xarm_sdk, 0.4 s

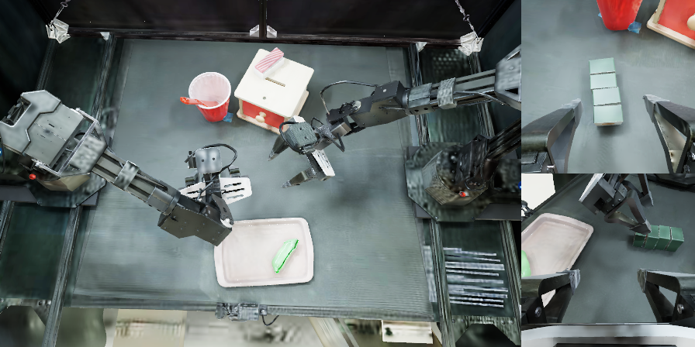R -18 -53 100, -36 72 -60, 89 45 1, 64. L -17 98 79, 76 17 -62, 23 -97 1, 64. Camera -311 -21 878, 34 1 -94, 4 -100 0
right.set_servo_cartesian([-18.1, -53.4, 99.5, 178.9, -53.2, 117.9])
right.set_gripper_position(839)
left.set_servo_cartesian([-17.2, 97.5, 79.1, 179.4, -51.6, 13.5])
left.set_gripper_position(838)

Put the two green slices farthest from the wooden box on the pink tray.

right.set_servo_cartesian([-16.9, -58.4, 92.7, 181.3, -52.5, 115.5])
right.set_gripper_position(850)
left.set_servo_cartesian([-31.5, 99.3, 76.2, 178.7, -51.5, 16.0])
left.set_gripper_position(850)
